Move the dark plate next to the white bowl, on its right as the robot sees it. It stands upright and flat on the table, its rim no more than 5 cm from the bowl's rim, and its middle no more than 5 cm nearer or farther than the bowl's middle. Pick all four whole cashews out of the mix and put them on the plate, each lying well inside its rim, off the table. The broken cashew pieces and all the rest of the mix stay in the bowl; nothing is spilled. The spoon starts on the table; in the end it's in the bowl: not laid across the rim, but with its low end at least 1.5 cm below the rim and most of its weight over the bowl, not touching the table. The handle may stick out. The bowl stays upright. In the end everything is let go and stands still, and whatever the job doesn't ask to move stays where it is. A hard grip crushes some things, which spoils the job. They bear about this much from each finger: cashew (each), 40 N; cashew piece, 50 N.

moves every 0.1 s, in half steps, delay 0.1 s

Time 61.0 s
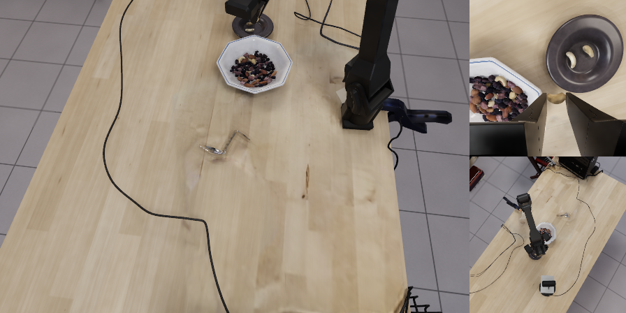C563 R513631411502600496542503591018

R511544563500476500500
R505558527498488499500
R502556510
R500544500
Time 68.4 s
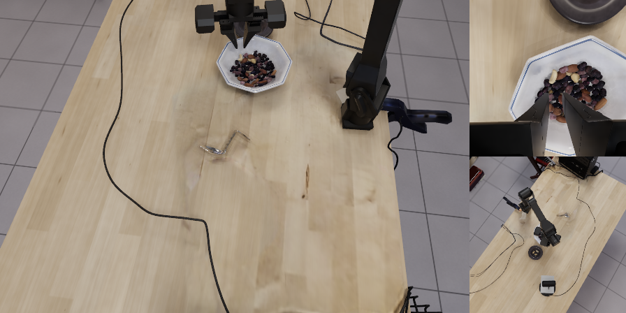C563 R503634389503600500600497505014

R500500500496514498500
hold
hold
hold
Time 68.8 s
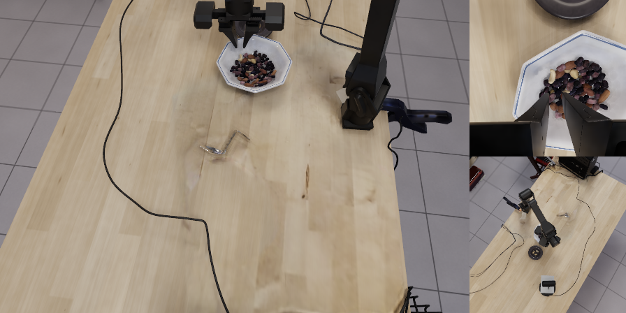C563 R503634389504600498600496494014

hold
R500504500
R498506499
R500510500
R500510500
R500510500
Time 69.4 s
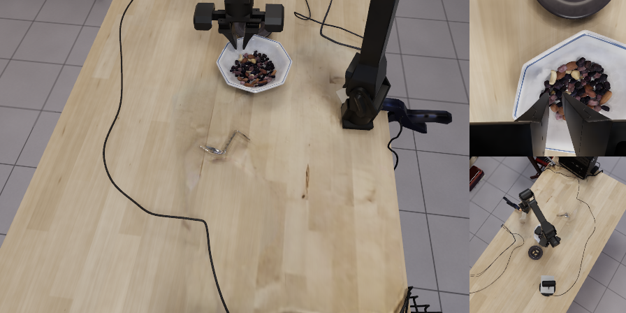C563 R503635389504600498600496494014

R502510501
R502510501
R500510500
R500510500
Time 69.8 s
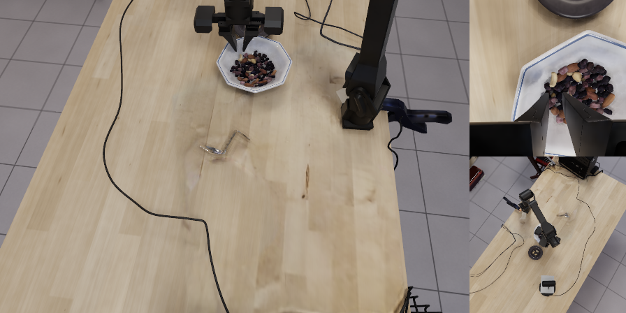C563 R503637389504600498600496494014

R500510500
R502508501
R502508501
R500508500
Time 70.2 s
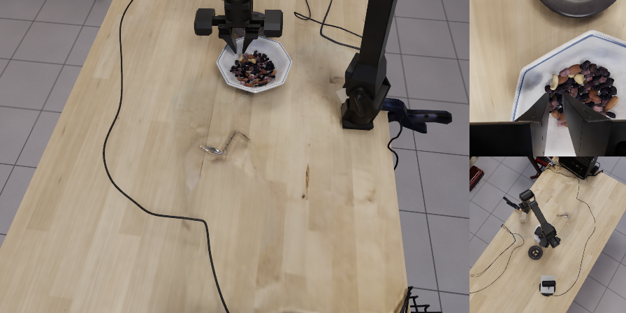C563 R503638389504600498600496494014

R500510500
R500510500
R502510501
R501510498
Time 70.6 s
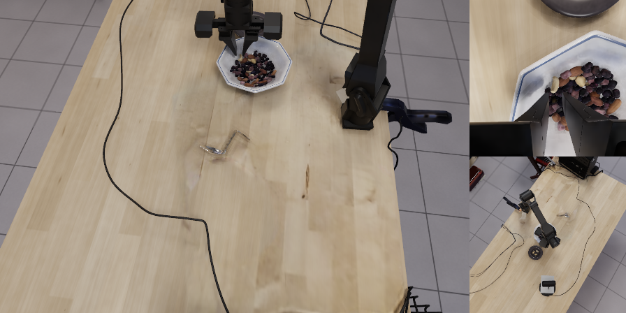C563 R503640390504600498600496494014

R501510498
R501510498
R500510500
R500508500
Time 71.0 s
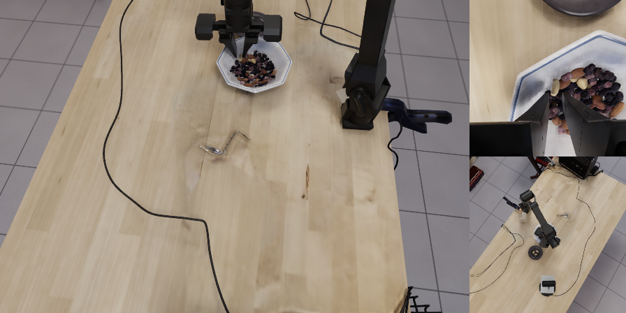C563 R503642390504600498600496494014

R502508501
R503508499
R501508498
R501508498
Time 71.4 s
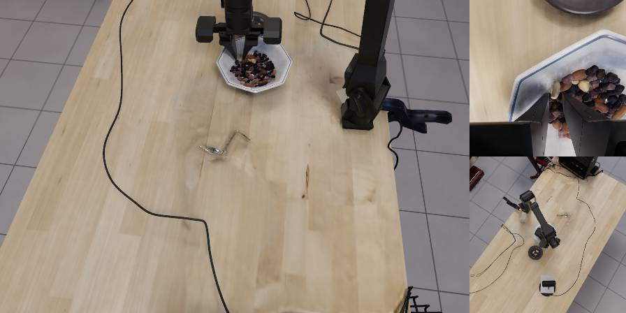C563 R503643389504600498600496494014

R500506500
R500506500
R500506500
R505506498
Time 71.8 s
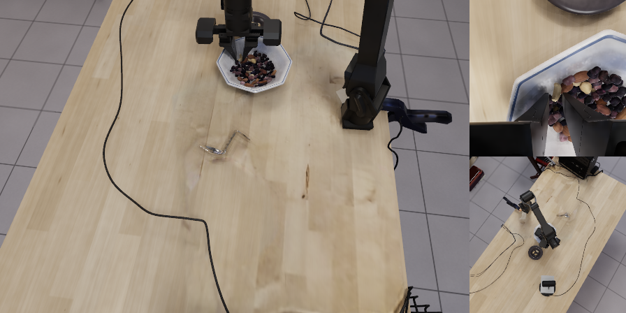C563 R503644390504600498600496494014

R507508499
R505506498
R500500500
hold
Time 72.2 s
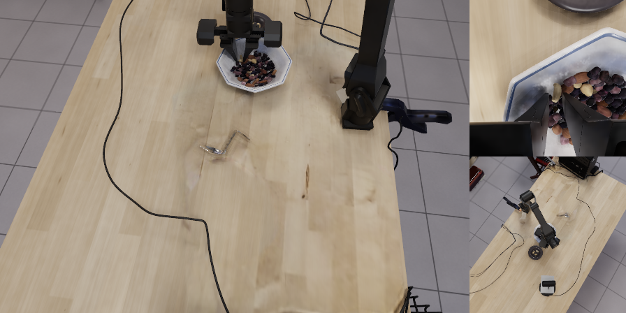C563 R503645389503600498600497494014

hold
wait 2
R503504499
R507506499
R504506500500500500492
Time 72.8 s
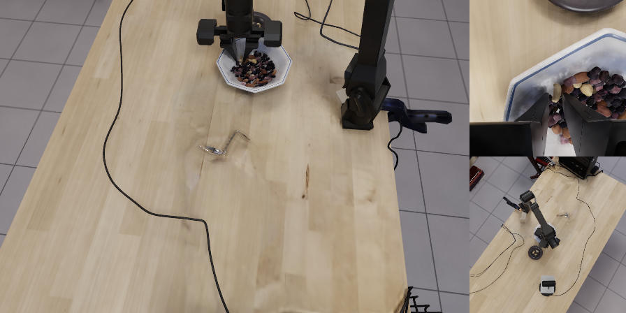C563 R503645389503600498600497494014

R503504499500500500492
hold
R504502497
hold
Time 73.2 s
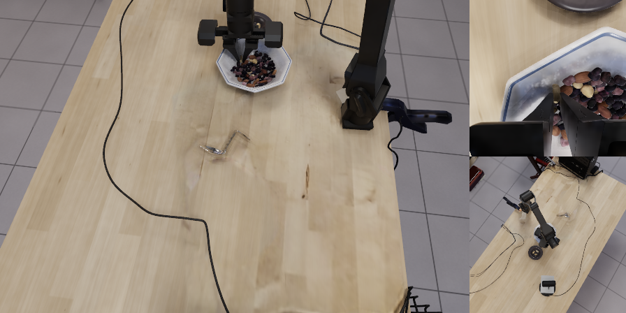C563 R503645389503600498600497494005

hold
R503494499
R503486499
R502462501
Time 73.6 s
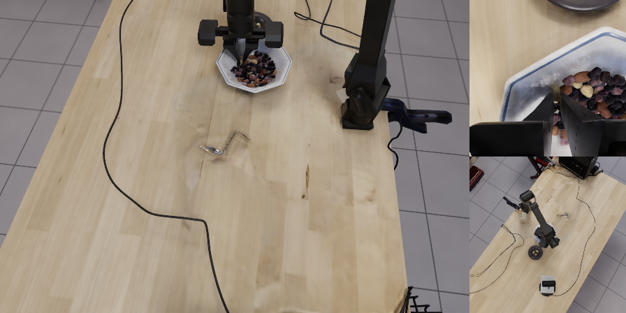C563 R504645389503600498600497494005

R500442500
R501444498
R500454500
R500476500
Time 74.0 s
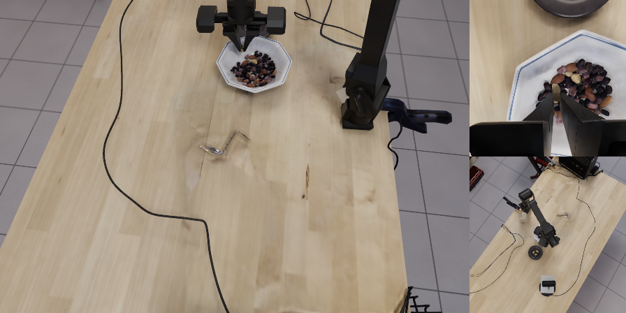C563 R504635389504600498600496494005

R500492500
hold
hold
R509496536
R516492572500502500500
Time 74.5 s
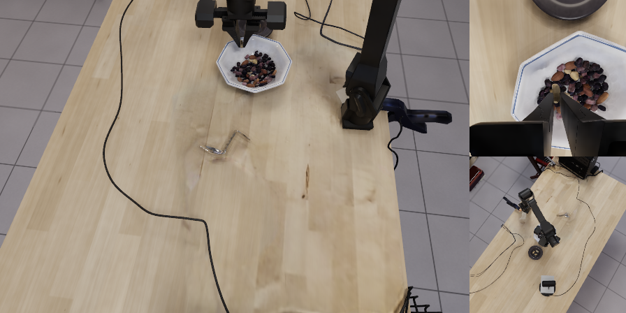C563 R504633390503600498600497494005

R523488613
R525486630
R522508615
R517530588500498500500
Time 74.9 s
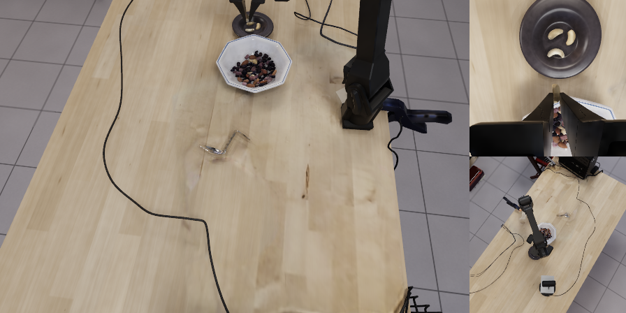C563 R508632412502600497600497493005

R508554544
R503562517
R498554499
R500536500
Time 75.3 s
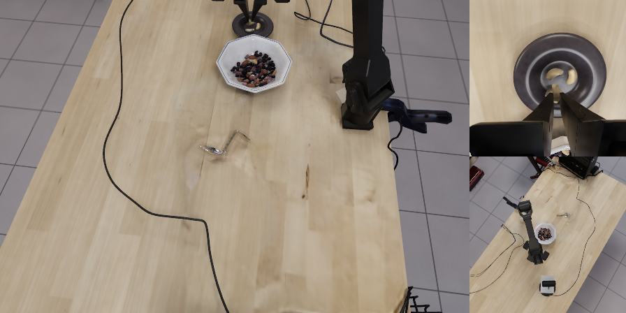C563 R509642420502600497600498495005

R500514500
R500504500
hold
hold
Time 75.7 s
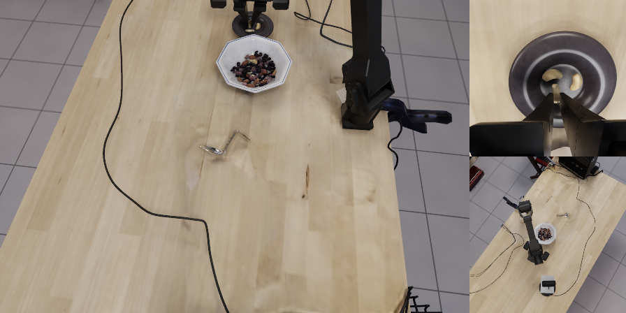C563 R509645420502600496600497495005

hold
R500500500500500500510
R500498500500500500510
R499462497496484503507
R500426496494468504500
R491420454488436505520
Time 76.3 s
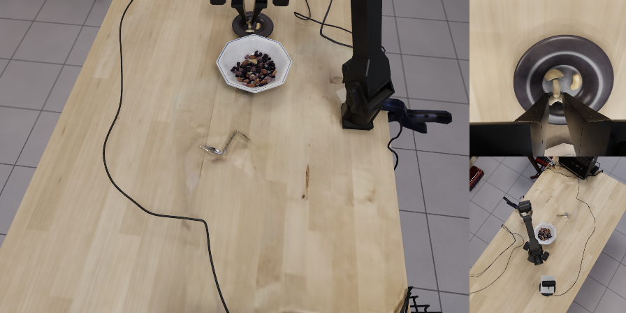C563 R509641420501600496600499501014

R483434412486416506520
R475466379485404508509
R475490368488404507500
R478502367488406507500
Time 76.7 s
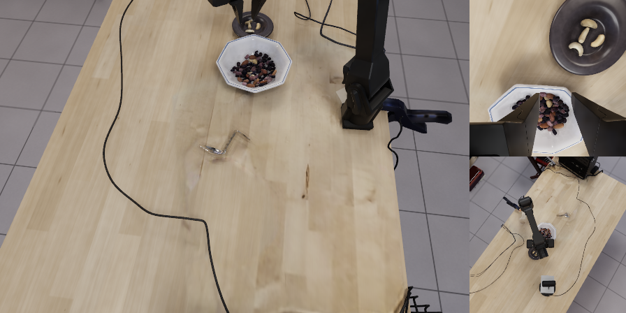C563 R507629405501599487588506547032

R476502371488406507500
R479500374486406506500
R480500377486404506500
R480502377486404506500
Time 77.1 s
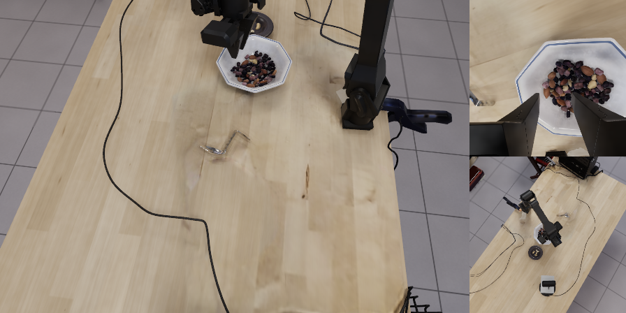C563 R501629376507597478533519593033

R479502379484404506500
R479502379484406506500
R479502379482406505500
R485512390484418506500
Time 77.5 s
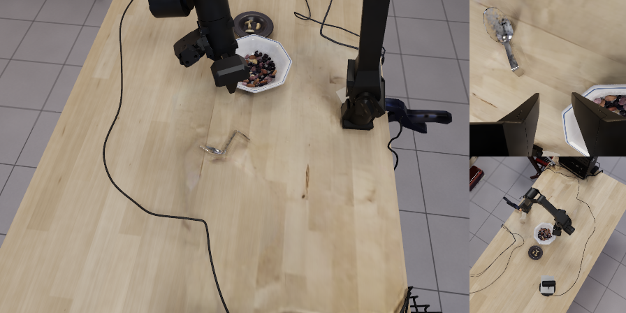C563 R498629352518595475469530590033

R490522402485430504500
R499530437491458500500
R503532466496480500500
R503522488
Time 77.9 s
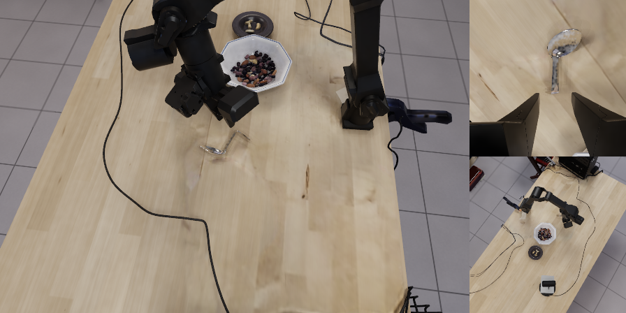C563 R497632336527593475435537567033

R502508496
hold
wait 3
R502520496500508500500
R504540491500518500500
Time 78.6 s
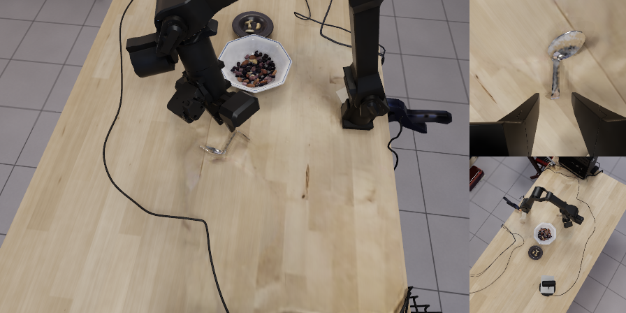C563 R497636335527593475435537566033

R505546489500514500500
R508542488
R509530491
R505524494
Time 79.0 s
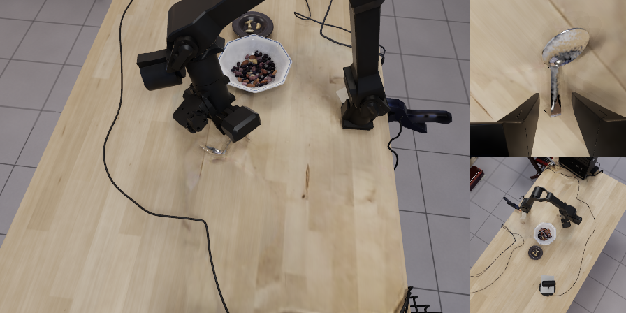C563 R498643333525593474440536571033

R501510498500500500494
R500504500500500500494
R502500501500500500488
R503500499500500500488
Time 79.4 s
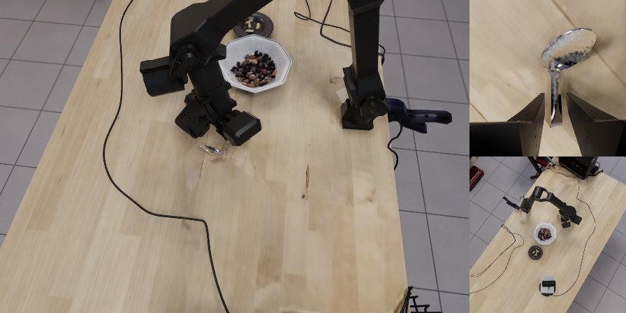C563 R499646333525593474439536571023

R502500501500500500488
R500500500500500500494
R500500500500500500495
R500500500500500500494
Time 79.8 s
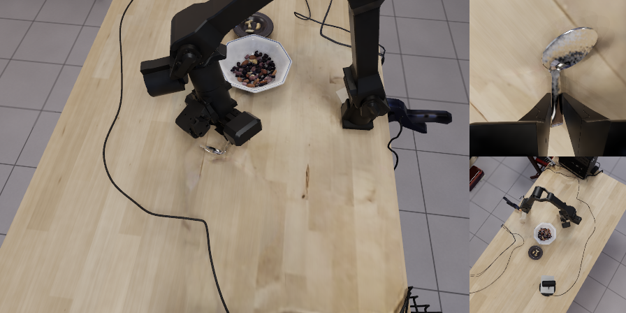C563 R499646333525593474439536571009

R500500500500500500495
R500500500500500500495
R500500500500500500504
R500482500
R500466500
R500440500
R500424500
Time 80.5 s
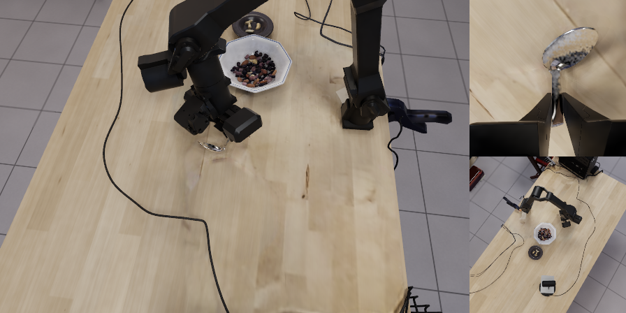C563 R499641332525593474439536571009

R500436500
R500456500
R502480501
R500492500
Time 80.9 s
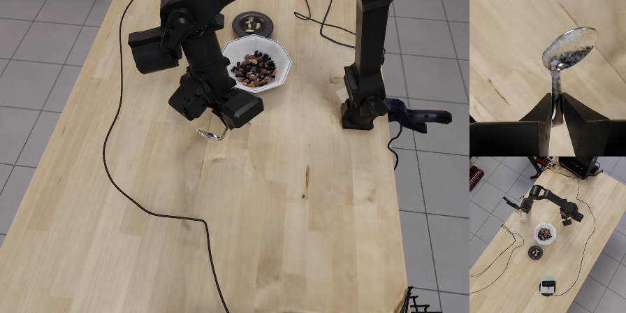C563 R499630332525593474439536571009

hold
hold
R512498535500512500500
R522496569500524500500
R533492605500540500500
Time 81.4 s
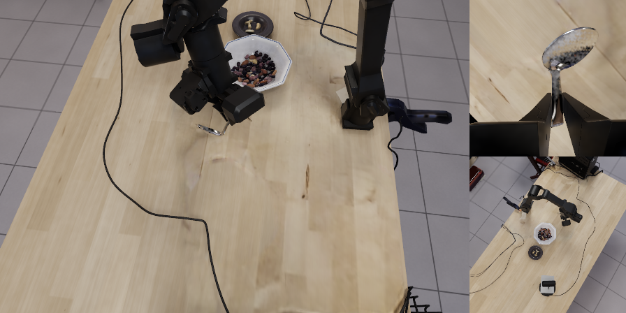C563 R500629337524593472443537574009

R540490624500550500500
R544490633500556500500
R545492631498558499500
R541498622500556500500
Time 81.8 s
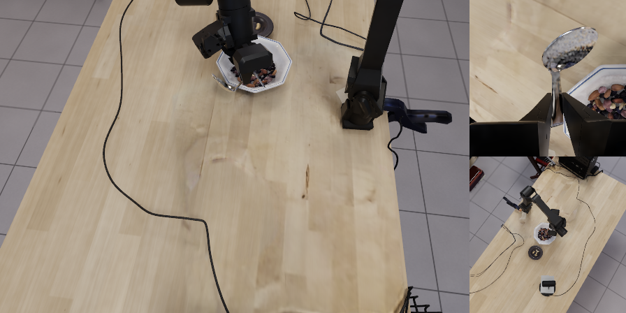C563 R506628358514593466468537587009

R538504614500552500500
R524530574500534500500
R513556542500520500500
R504556515500506500500
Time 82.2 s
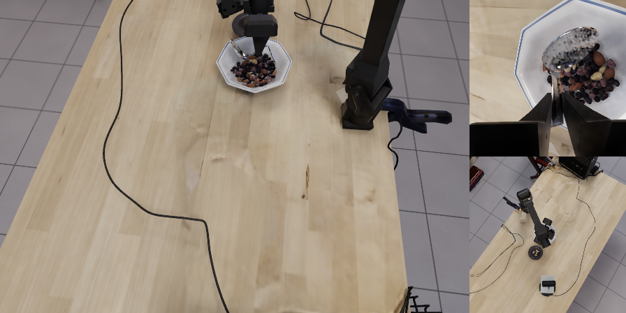C563 R513631379502593463500537593009

R502544505
R501530498
R500524500
R499512502500500500516
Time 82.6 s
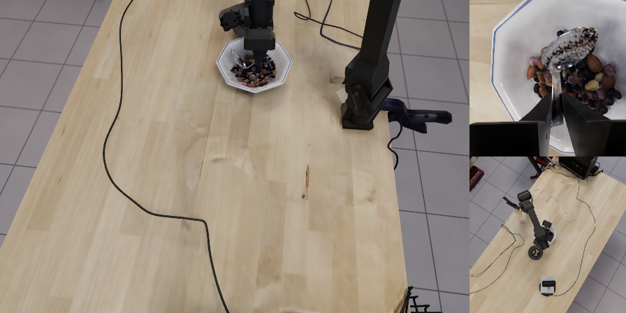C563 R514639380501593463502537593009

R500504500500500500516
R501500498500500500511
hold
hold
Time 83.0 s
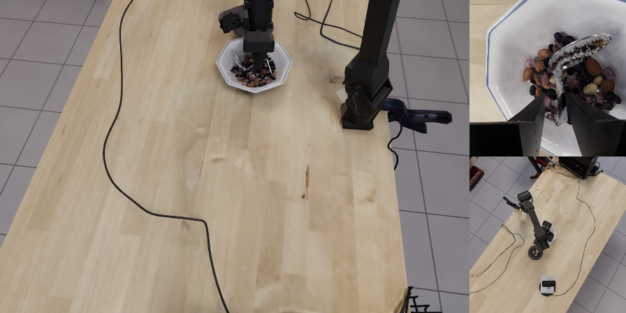C563 R513640381501593463502537593022

hold
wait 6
R501478507
R501456516
R501436516516502503500
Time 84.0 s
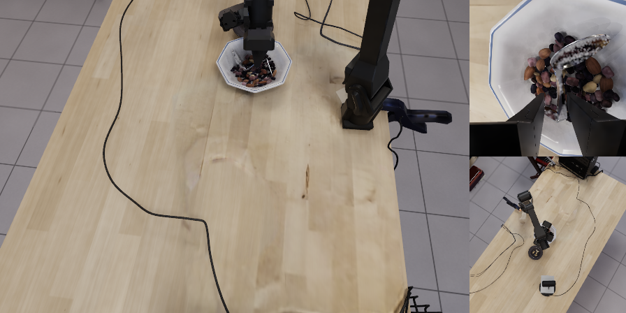C563 R513638381501593463502537593023

R499428515531502504500
R499424511544502506500
R500422509550502507500
R500442504539502506500
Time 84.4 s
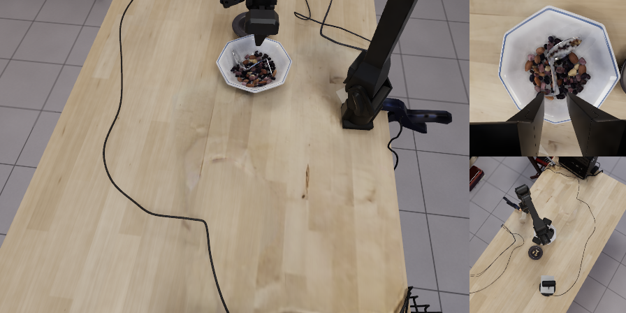C563 R513623384497599485501515599023

R500462504527500504500
R499484502513500502500
R500494500
hold
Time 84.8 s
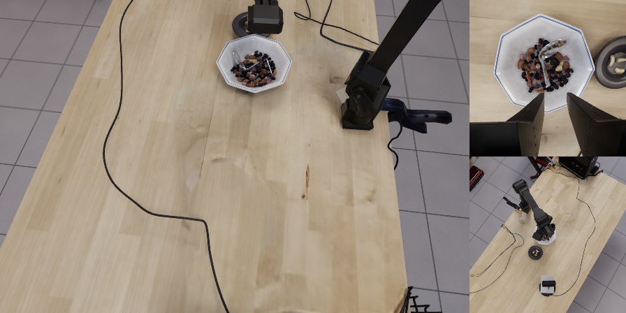C563 R513617385496600502500498600023

hold
hold
hold
hold
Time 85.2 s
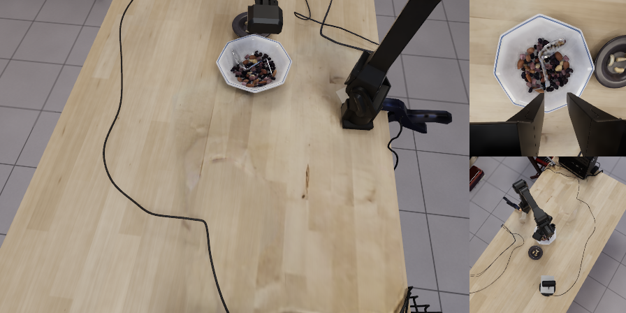C563 R513617385496600502501498600023

hold
hold
hold
hold
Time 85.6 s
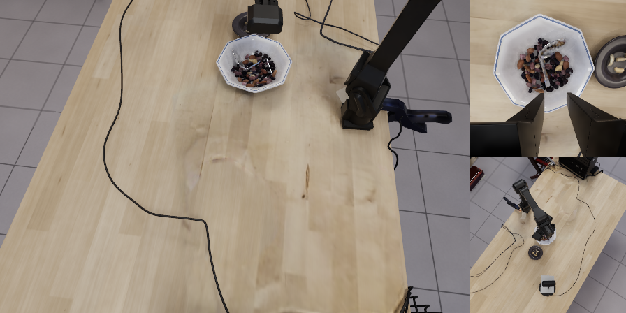C563 R513617385496600502501498600023

hold
hold
hold
hold
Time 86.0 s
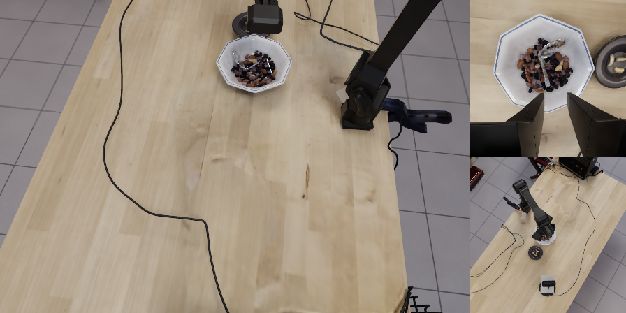C563 R513617385496600502501498600023

done
